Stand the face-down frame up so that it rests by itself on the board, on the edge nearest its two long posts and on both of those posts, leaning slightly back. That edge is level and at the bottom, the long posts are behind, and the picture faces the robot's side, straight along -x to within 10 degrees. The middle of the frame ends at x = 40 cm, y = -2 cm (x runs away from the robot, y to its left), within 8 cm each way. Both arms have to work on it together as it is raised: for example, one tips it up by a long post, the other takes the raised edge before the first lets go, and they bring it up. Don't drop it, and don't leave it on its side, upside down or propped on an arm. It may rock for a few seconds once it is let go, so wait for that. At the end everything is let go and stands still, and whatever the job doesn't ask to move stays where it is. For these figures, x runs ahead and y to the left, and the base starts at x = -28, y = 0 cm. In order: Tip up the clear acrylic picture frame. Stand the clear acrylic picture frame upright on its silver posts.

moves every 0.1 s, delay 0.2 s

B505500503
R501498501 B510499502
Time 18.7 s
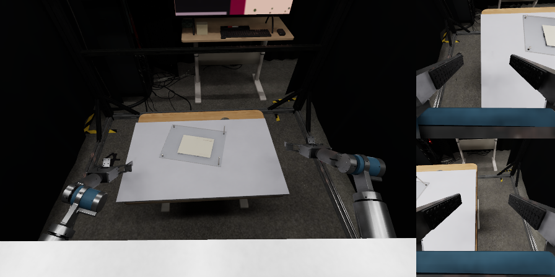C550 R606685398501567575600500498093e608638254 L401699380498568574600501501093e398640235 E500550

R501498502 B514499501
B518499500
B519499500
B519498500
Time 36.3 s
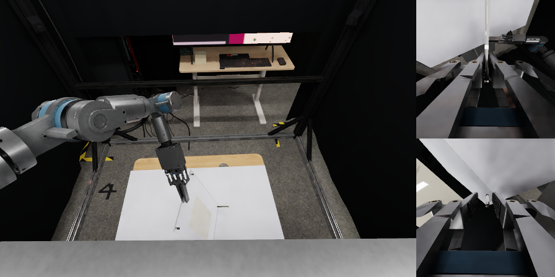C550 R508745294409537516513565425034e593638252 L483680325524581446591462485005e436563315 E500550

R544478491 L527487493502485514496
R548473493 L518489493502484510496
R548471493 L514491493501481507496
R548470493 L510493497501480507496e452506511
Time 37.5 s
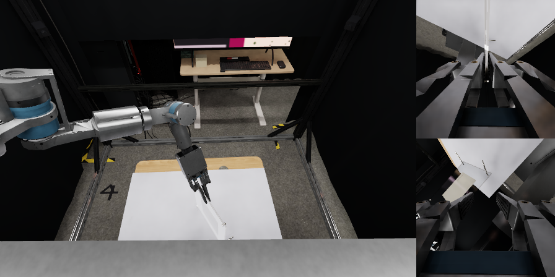C550 R555725287408537516513565425049e615637223 L503680327529588463580498560005e419572316 E500550

L503500517497480504496
L501501518497480503496
L500500518497479502496e487512498
L497501520497479502496e484515497
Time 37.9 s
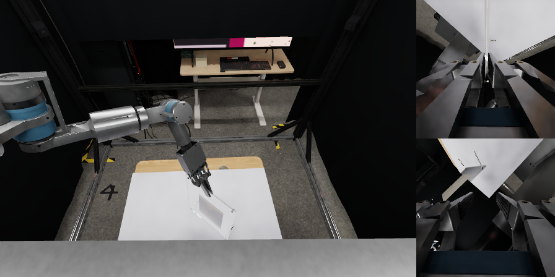C550 R555724287408537516513565425049e615637222 L504681333535588468558506582005e415575315 E500550

L495502519497480502496
L493503518497479502496
L492504518497479501496
L489505519497480501496e480514495
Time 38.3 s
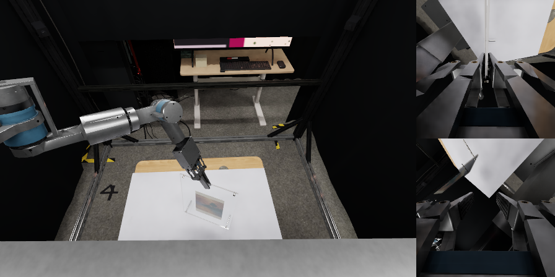C550 R555724287408537516513565425049e615637222 L502681341541588477528512595005e408578315 E500550

L488506519497480501496e479517493
L491506513497485500496
L494504508498491500496
L498502505499495500496
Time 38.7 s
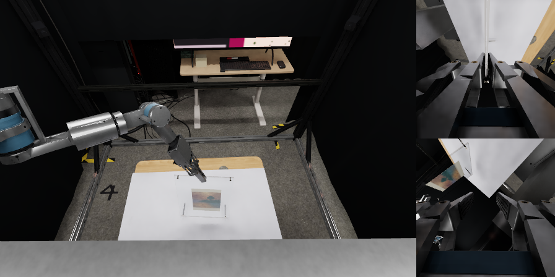C550 R555724287408537516513565425049e615637222 L498684348545588484503516599005e402582313 E500550

Le499506498
Le500505498
hold
hold
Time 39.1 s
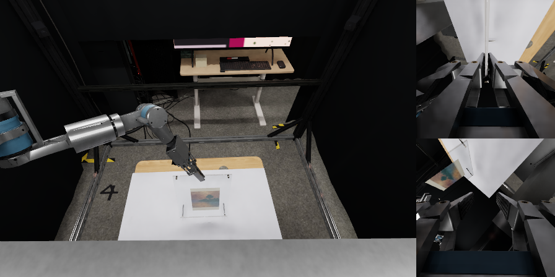C550 R555724287408537516513565425049e615637222 L497685350546588486497518598005e400584313 E500550

hold
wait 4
L500501500
L500502500
L500502500
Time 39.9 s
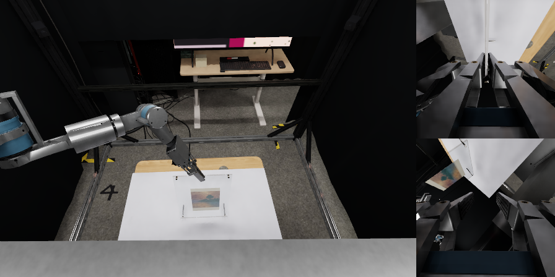C550 R555724287408537516513565425049e615637222 L497685350546588486496518598005e400584312 E500550

L500503500e501513495
Le501515494
L500502498
L500503499
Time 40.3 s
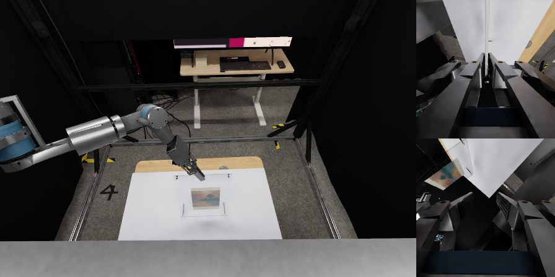C550 R555724287408537516513565425049e615637222 L497686350546587486497518598005e401587311 E500550

L501503500
L500503500
Le503511495
L500502500e503513494
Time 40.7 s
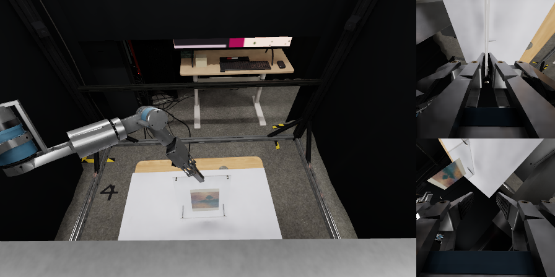C550 R555724287408537516513565425049e615637222 L496687350546588486496518598005e401589310 E500550

L500504499
L500504499
L500500500
L500500500
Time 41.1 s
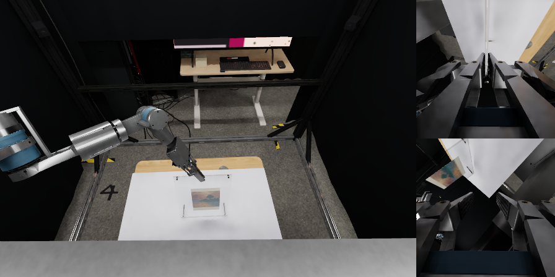C550 R555724287408537516513565425049e615637222 L497687351547587487496517598005e402592309 E500550

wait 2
L500500500500500500535
L499500500500500500535
L499499499500500500540
L499498500500500500529
